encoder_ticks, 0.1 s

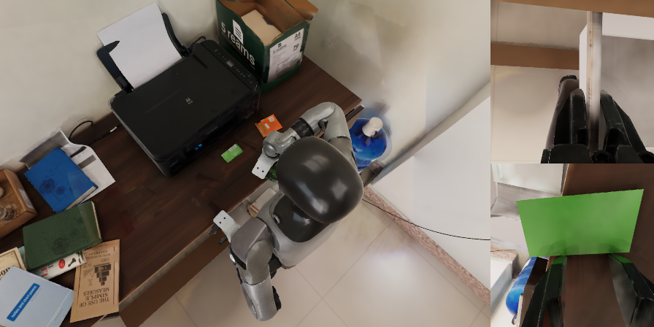R joints -72 -49 87 -30 10 65 50, 207 -107 12, 1 -3 -100, 93 36 0, 32. L joints 32 17 -16 -36 -39 48 34, 113 130 -65, 46 -2 -89, 14 -99 9, 6. Camera -69 200 896, 34 -25 -91, -58 -81 0
1228,1491,3038,1703,2159,2786,2622,32,2407,2236,1870,1641,1607,2595,2439,6

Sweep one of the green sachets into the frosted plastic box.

1242,1533,3013,1686,2173,2827,2611,32,2407,2236,1870,1641,1607,2595,2439,0
